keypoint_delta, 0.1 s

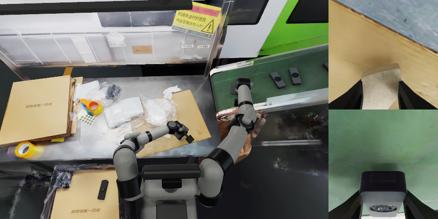R 471 987 727, 35 83 44, -93 26 25, 43. L 101 1256 519, 7 99 -7, -74 0 -67, 36. Camera 1290, -1 86 51, 100 1 0

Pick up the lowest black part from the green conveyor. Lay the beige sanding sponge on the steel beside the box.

R497461489464508513545486492 L498474504501500506491500499
